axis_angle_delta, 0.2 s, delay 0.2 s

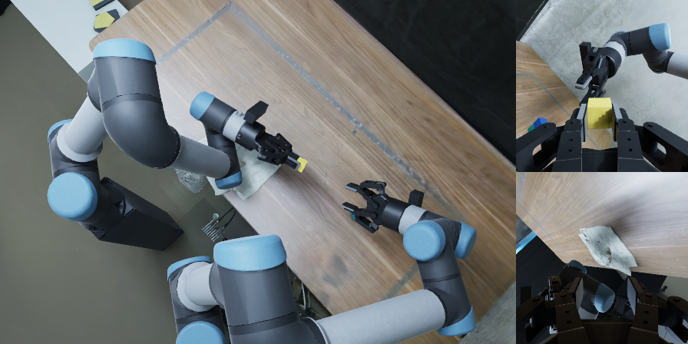R 523 -245 203, -22 81 -55, -58 -56 -59, 46. L 476 -80 243, 25 -97 0, -68 -18 71, 23. Camera 230 -211 1270, 15 16 -97, 73 -69 0

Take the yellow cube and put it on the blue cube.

right position: -1.7 4.7 3.7; rotation: 0.97 0.26 -0.02 29.0; gripper: 4.6
left position: 0.0 0.0 0.0; gripper: 0.0
